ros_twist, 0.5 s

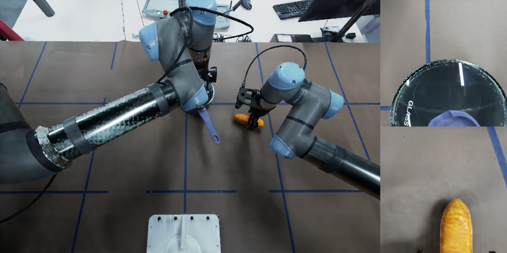R 502 -291 31, 0 0 -100, 95 -33 0, 77. L 612 -52 131, 0 0 -100, -3 -100 0, 87. Camera 226 -18 695, 35 -1 -94, -1 -100 1

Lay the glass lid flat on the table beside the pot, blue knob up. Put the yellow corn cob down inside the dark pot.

right_twist: {linear: {x: 0.000, y: 0.000, z: 0.000}, angular: {x: 0.00, y: 0.00, z: -0.01}}
right_gripper: {position: 0.010}
left_twist: {linear: {x: 0.000, y: -0.002, z: 0.002}, angular: {x: -0.01, y: 0.00, z: 0.00}}
left_gripper: {position: 0.023}
